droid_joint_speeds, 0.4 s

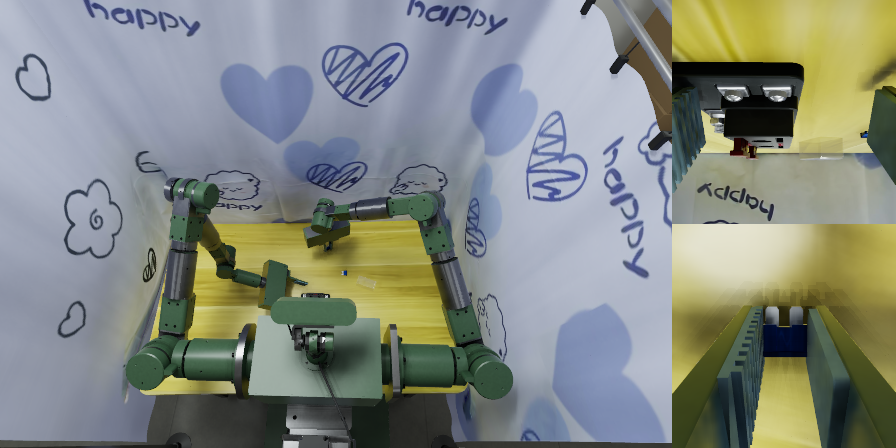R joints -148 -108 150 -81 -49 -61 -122, 461 7 25, 1 1 -100, 37 -93 0, 18. L joints -35 98 -107 131 -114 45 12, 280 86 22, 0 -80 -60, 100 0 0, 66. Camera -158 -47 1252, 50 2 -86, 3 -100 -1

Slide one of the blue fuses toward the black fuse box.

[-0.01, -0.04, -0.05, 0.01, 0.03, 0.06, -0.10, 0.96, 0.00, 0.00, 0.00, 0.00, 0.00, 0.00, 0.00, 0.23]
